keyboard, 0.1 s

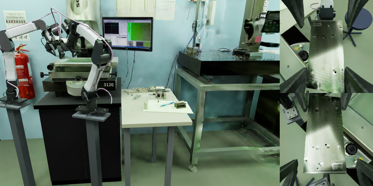R -466 176 1250, -47 79 40, 64 0 77, 81. L -540 167 1309, 54 72 -44, -62 0 -78, 51. Camera 515, 0 32 95, 100 -1 0

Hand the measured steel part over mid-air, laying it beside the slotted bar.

R> f1 w1 L> x41
